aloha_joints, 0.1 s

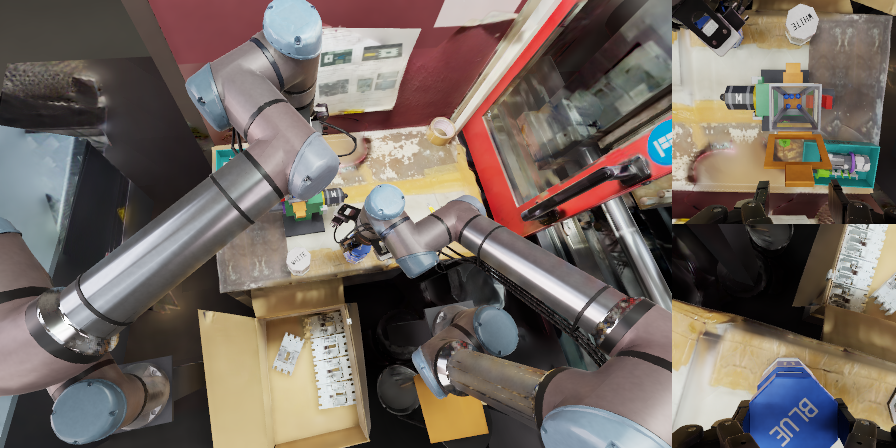R joints 112 -98 132 -124 -90 7, 289 -189 105, 0 0 -100, -26 96 0, 68. L joints 31 -69 59 -85 -81 -59, 492 -29 380, 19 1 -98, -1 100 0, 50. Camera 63 10 982, 32 -15 -94, -17 -98 10
[0.541, -1.200, 1.022, -1.480, -1.414, -1.022, 0.57, 1.953, -1.708, 2.304, -2.160, -1.565, 0.129, 0.78]

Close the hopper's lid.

[0.542, -1.200, 1.020, -1.478, -1.416, -1.021, 0.57, 1.953, -1.694, 2.322, -2.196, -1.569, 0.134, 0.32]
